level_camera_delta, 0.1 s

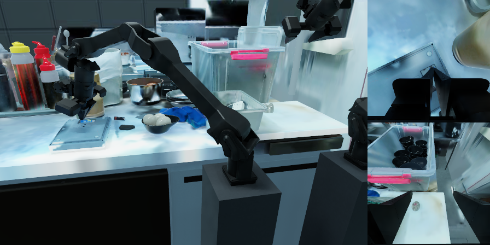R 403 54 887, -12 65 75, 98 -2 17, 86. L -349 288 766, -28 94 18, 28 -10 95, 0. Camera 335, 0 38 93, 100 1 0

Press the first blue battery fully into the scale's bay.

R500500500 L503509500499500499500
